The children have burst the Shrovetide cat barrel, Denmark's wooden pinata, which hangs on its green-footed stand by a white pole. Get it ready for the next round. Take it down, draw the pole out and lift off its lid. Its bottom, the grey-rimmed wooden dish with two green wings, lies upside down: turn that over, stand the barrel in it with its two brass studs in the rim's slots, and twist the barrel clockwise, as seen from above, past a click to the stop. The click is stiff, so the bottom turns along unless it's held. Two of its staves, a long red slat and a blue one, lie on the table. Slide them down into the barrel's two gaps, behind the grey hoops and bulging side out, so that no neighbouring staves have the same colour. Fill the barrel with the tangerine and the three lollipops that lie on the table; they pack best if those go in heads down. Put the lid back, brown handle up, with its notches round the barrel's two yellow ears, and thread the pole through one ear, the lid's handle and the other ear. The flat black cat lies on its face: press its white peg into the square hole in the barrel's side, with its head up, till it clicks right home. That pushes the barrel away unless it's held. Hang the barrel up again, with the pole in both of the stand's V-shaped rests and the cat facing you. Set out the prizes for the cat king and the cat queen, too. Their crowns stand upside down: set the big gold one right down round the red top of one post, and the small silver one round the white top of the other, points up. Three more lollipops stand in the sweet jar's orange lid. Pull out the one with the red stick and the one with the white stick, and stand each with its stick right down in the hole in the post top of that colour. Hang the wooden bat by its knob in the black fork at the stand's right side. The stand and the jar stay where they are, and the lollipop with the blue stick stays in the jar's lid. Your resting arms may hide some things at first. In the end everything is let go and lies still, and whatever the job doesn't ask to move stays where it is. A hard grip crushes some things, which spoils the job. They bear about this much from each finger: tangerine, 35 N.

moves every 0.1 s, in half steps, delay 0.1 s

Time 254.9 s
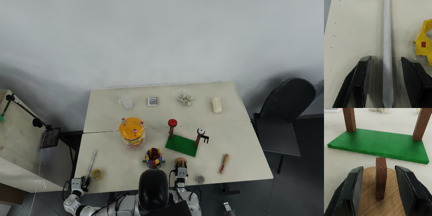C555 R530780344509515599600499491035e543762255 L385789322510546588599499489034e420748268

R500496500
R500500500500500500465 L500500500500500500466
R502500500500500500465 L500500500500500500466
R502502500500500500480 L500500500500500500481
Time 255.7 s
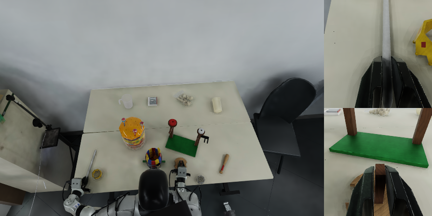C555 R530779344508514599600499492010e543762256 L385789322510546588599499489010e420746266

R496416506500498504491 L516422499500508500492
R489396511501496510491 L540414506504518498492
R483406517501494514491 L555420523512526499492
R479420519501494514491 L559438515510530499492
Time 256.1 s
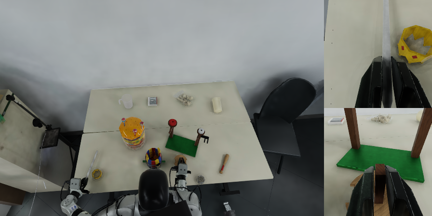C555 R529765346506514599600504493010e547762260 L391780319519548585598498480010e419739258

R479426523501494512491 L560444506506532500492
R478430527501496510491 L564446504506534500492
R474432527503496512491 L564448504506532500492
R468440528503500516491e515488613 L564446506508532500492
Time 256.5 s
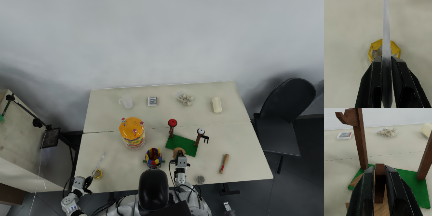C555 R525751352503511599600507497010e554763277 L401773318534548581593497463010e419734254

R468440534506502508491 L566446504508534500492
R470446536506502498491 L562448504506532500492
R467456524502494496491 L566448500506534500492
R461454512500486496491 L570448498506536500492
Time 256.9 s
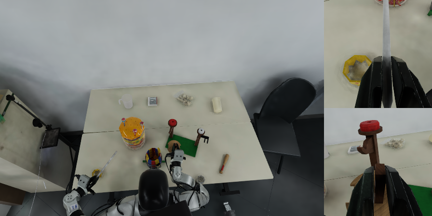C555 R518740358501506600599512498010e553761295 L412766317549547573584498445010e419729252

R462458504500484496491 L560454500506532500492
R456456495500480498491 L560454500504532500492
R452452491500474498491 L564452498504534500492
R453452489500474500491 L562456496504532500492
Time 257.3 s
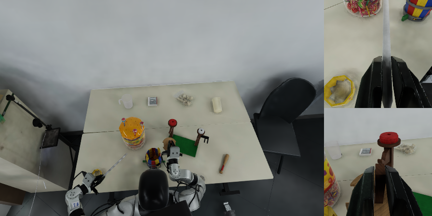C555 R509732357487506599599511513010e550757306 L423759316563547562571498430010e420725251

R451454487500472498491 L564454496504532500492
R447452487498472498491 L568452494502534500492
R452458491498476498491 L562456494502530498492
R449486487494474494491 L536470498502518498492
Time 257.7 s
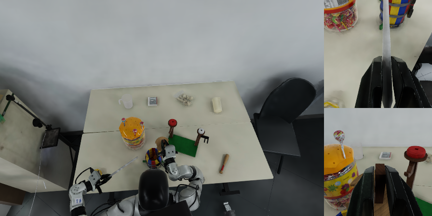C555 R499723353468505595595509531010e547750315 L434752314574546549556498417010e420722251

R447506485494474492491e501472518 L514484501502508500492
R457508489496480492491e507474514 L504492502
R466514492498486492491 L502494502
R474520494498490494491 L502494502
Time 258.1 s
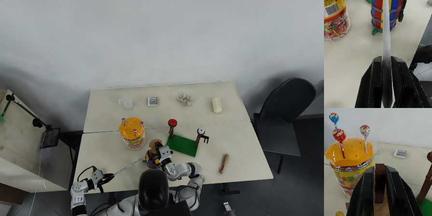C555 R491726350455511589589505544010e547746318 L436751314575546547553499415010e420721251

R478520497498492494491 L500494502
R486512501502496494491 L500496502
R490508503 L500496500
R492506506502500496491e504492502 L500498500
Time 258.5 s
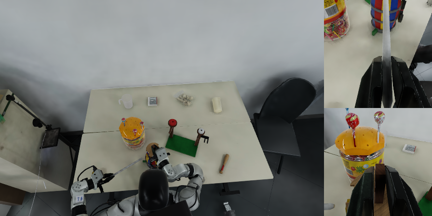C555 R487731348450515586587502550010e546747317 L436751315576546547553499415010e420721251

R494504506e506490504
R494502506502500498491 Le500488502
R492500506502498500491 Le500486502
R496498508
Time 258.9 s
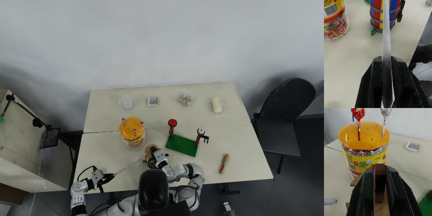C555 R485733347448517584585501553010e547747317 L437751314576546545552498415010e420720251

R499496510 L500498504
R503492510504504500491
R503490510
R503490510
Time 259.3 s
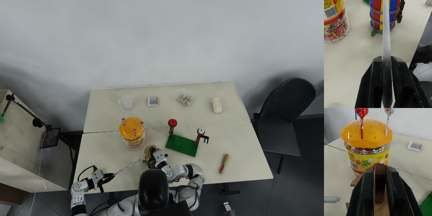C555 R484734346447517583585501553010e547747317 L437750314576546546552499415010e420720251

R503490510
R503490510
R504492508
R504494506
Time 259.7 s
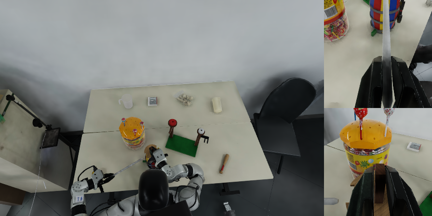C555 R485734347448516584585500552010e547747317 L437750314576546546552499415010e420719251

R502496504
R500496502
hold
hold
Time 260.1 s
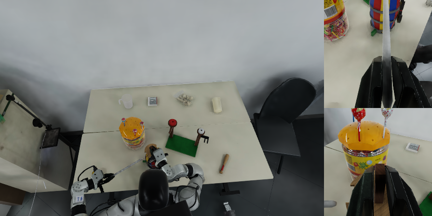C555 R485733348449516584585500552010e547747317 L437751314576546546552499415010e420719251

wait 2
R506502496 L502500500
R510504493500502498491 L506502502
R508504492 L510504503
R502502492 L514504503500502498492
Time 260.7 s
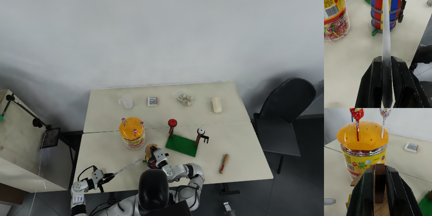C555 R486733347450515585586499551010e547747317 L437751315576546547553499415010e420719251

R500512494 L514506503
R500522496 L514506503
R498532496 L514504503
R498530498 L514504503
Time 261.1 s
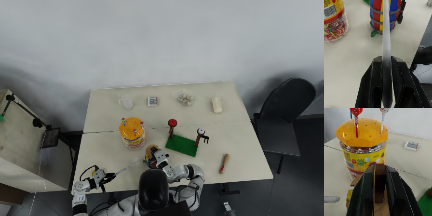C555 R486736347450517585586500551010e548749315 L439752315576545547553498415010e419719252

R498522498 L510504501
R498518496 L506502500
R498516496
R498518496
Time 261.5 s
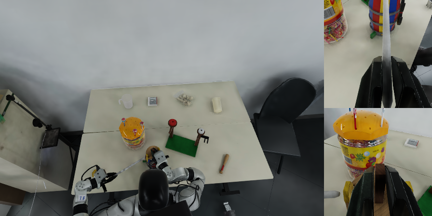C555 R486740347450517585586499551010e549752312 L440752316576545547553498415010e419719252

R498516496
R498512496
R498510496
R498514496
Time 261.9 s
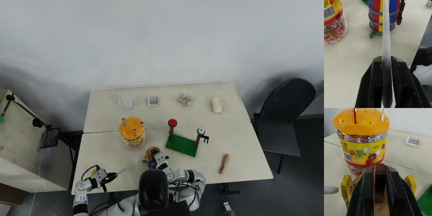C555 R486743347450516585586499551010e550754310 L440752316576545546553498415010e419719252

R500512498
R500506498
R498502498
R498504496
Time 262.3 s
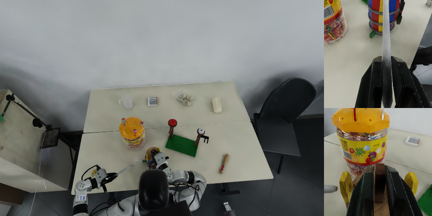C555 R486744347450516585586499551010e550755308 L440752316576545546552498415010e419719252

R500504498
R500502496e506494500
R500502496
R498502496
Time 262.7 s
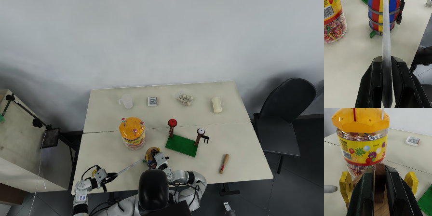C555 R486744347450516585586499551010e550755308 L440752316576545546552498415010e419719252

R498502498
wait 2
L502500500
L506498502
L510496503
L510496505
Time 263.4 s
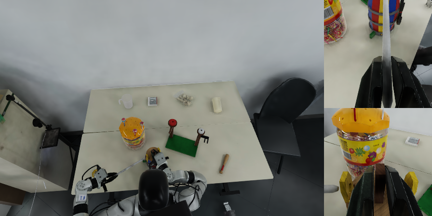C555 R486744347450516585586499551010e551754309 L441752316576545546552499415010e419719252

L506498502
hold
hold
hold
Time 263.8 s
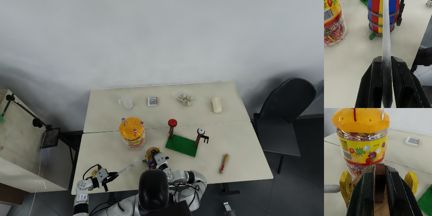C555 R486744347450516585586499551010e551754309 L442752316576546546552499415010e419719252

L506498502
L510498505
L514498507
L514498509
L510498505
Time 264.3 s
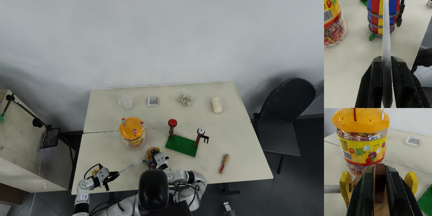C555 R486744347450516585586499551010e551754309 L443751317576546546552499415010e419719252

L510498505
L512500507
L510500507
L506500502
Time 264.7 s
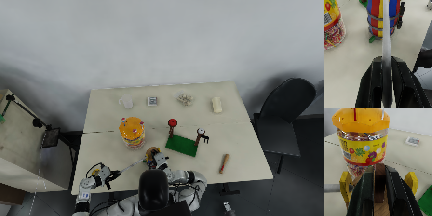C555 R486744347450516585586499551010e551754309 L445751318576546546552499415010e419719253

hold
hold
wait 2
R500500500500500500507 L506498504
L512498509
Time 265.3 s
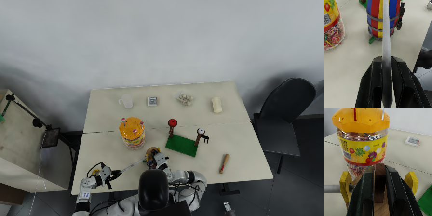C555 R486744347450516585586499551010e551754309 L446751319576545546552499415010e419718253

R500500500500500500514 L515496511500502502492
L517496513
R500500500500500500496 L519496513498502504492
R500500500500500502490 L519496513
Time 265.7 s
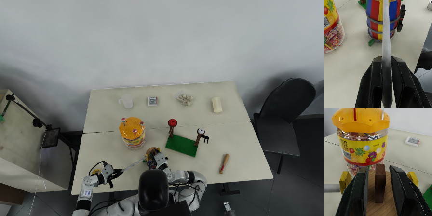C555 R486744347450516585586499551018e551754309 L449751321576547545551499414010e418718255

R500500500500500502494 L519498513
L519498513498500504492
L519498513
L519498513
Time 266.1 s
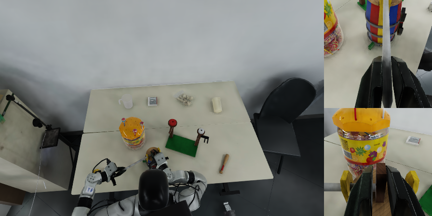C555 R486744347449516585586500551012e551754309 L452750323575549544551499414010e417717257

L516500509
Re506490506 L514500509
Re506490506 L514502509
L514502509
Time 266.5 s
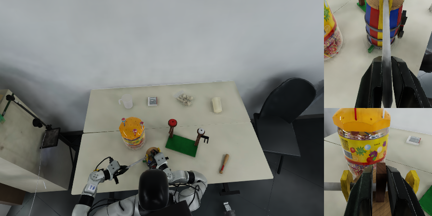C555 R486744347449516585586500552012e551754309 L455750325575549544551499414010e417716259

L514502509
L508502506
L504502502
hold
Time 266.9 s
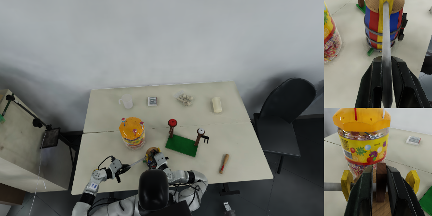C555 R486744347449516585586500551012e552753309 L457750326575549544551499414010e417716261

hold
hold
hold
L502502502
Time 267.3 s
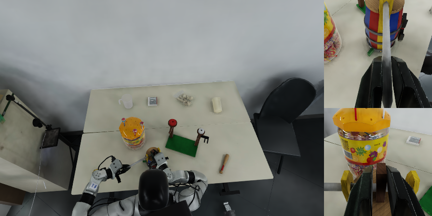C555 R486744347449516585586500551012e552753309 L457750326575549544551499414010e417716261

L504502504
L508502506500500500492
L510502507
L514502509
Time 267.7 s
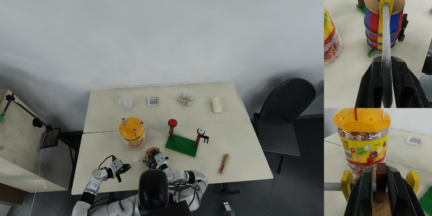C555 R486744347449516585586500551012e552753309 L458750327575549544551499414010e416716262

L514502509
L514502509
L514502509
L510502507
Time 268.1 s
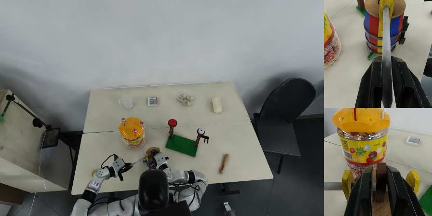C555 R486744347450516585586500551012e552753309 L460750328575549544551499414010e416716264

L510502505
L512502507
L510502507
Re504490506 L506502502
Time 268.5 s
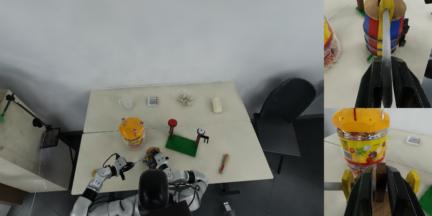C555 R486744347450516585586500551012e552753309 L462750329575549544551499414010e416716265

Re504490506
hold
hold
hold
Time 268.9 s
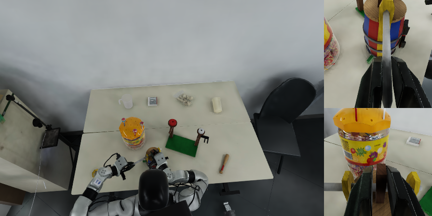C555 R486744347449515585586500552012e552752310 L463751329575549544551499414010e416715266

hold
L514500509
L529500518
L539500524
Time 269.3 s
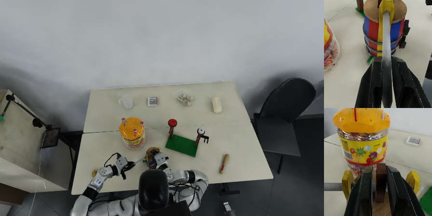C555 R486744347449515585586500551012e552752310 L465751331575549544551499414010e416715268

L537498522
L527496518
L521496515
L519496513
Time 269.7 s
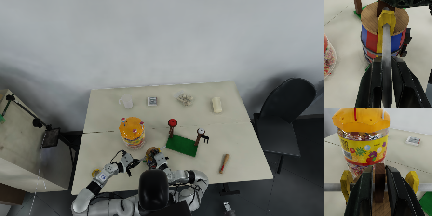C555 R486744347449516585586500551012e552752310 L470751334575550544551499414010e416714274

L519496513
L515496511
L513496511
L514496509
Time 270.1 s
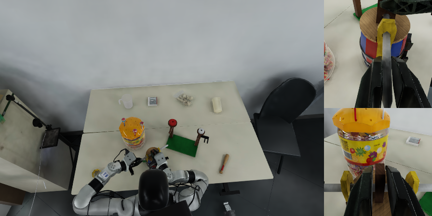C555 R486744347449515585586500551012e552752310 L473751336575550544551499414010e416714278

L516496509
L512496509
Re504490506 L506496506
Re504490506 L502496504
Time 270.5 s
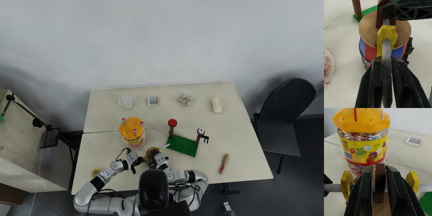C555 R486744347449515585586500551012e552752310 L475751337575550544551499414010e416713280

L502496502
L502496502
L502496502
L500496502
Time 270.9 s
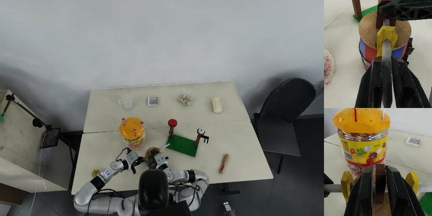C555 R486744347449515585586500551012e553751311 L475751337575550544551499414010e416713280

L500496502
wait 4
L500498502502500498514
L500498502502500498505
hold
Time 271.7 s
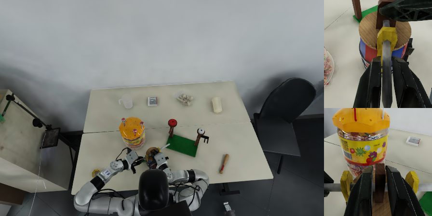C555 R486744347449515585586500551012e553751311 L476750337575548544551499414017e416713280

L498504500
L498504498
hold
hold
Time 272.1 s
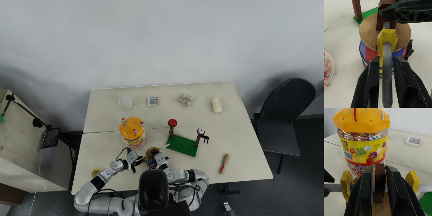C555 R486744347449515585586500551012e553751311 L475751337575549544551499414014e416713280

R500500500500500500488 L500500500500502500512
R500500500500500500488 L500500500500502500512
R500500500500500500491 L500500500500500500507
R500500500500500500491
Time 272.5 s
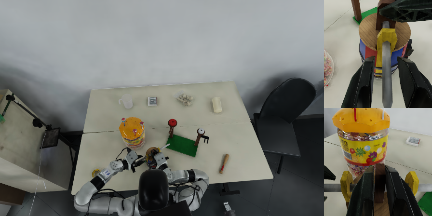C555 R486744347449515585586500551010e553751311 L475751337576549544551499414026e416713279

R500500500500500500491
hold
L481484489500500500507
L461466478500500500507
R500500500500506500491 L442470467500500500511
R502500500500512500491 L436486460500502502508
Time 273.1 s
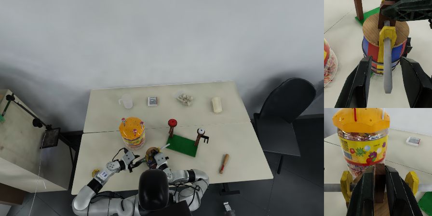C555 R486744347450515585587500550010e552751311 L470746334576548545552498414035e416714274

R500502500500510498491 L454498469500502502505
R502502500502510498491 L456506469500502502509
R502502500500510498491 L450510471500502500508
R502502500500510498491 L444510471
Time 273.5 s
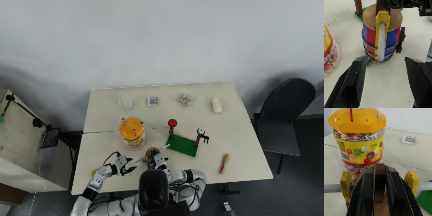C555 R486744347456516588589500545010e549752312 L461747328576548544551499414047e416716264

R500504500500506498491 L467508482
R502504500500506498491 L473508484500500502508
R500502500500506498491 L473508484498500500508
R500504500500506498491 L469506484498498500505
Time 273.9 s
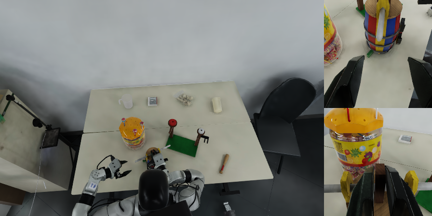C555 R486744347459516590591500541010e547753312 L455748325576548543550499413054e417718259

R502504500e486514491 L473506486
R502504500502504498491e489516489 L479506487
L481506489
R502502500500504498491 L483504491
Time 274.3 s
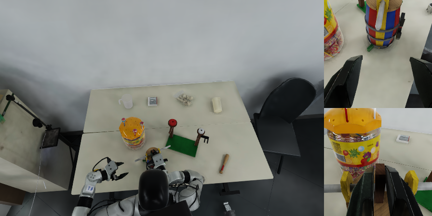C555 R486744347461515591592500539010e545755311 L451748323576548544550499413055e417719257

L483504491e503512490
R502504500500504500491 L484504491e503512490
L488504493
L494506496
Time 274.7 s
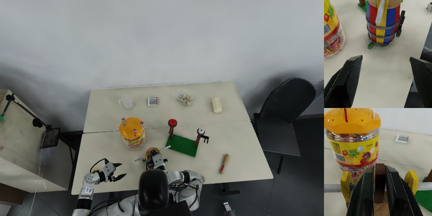C555 R486744347462515591592500538010e545755311 L449749322576548544550499414055e418720256

R500502500500494498491 L496502498
R500500500498488498491 L496502498
R500500500498490500491e513502491 L496502498
Re502508492 L496502498
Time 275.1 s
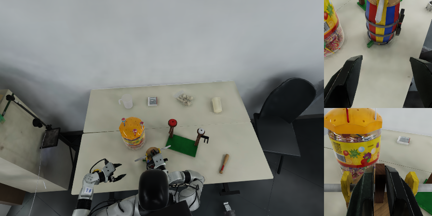C555 R486744347459515590591499542010e546755311 L449749321576548544550499413055e418720255

hold
hold
hold
hold
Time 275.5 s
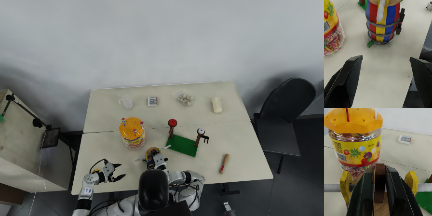C555 R486744347458515590591500542010e546755310 L449749321576548544551499414055e418720255

R498500498500502500491 L474514498500492502500
R500500500500504500491 L446528497498484502500
R500500500500506500491 L438532498498480502500
R498500500500506500491 L436534496498480504507
R500500500500508500491 L432536496498480504507
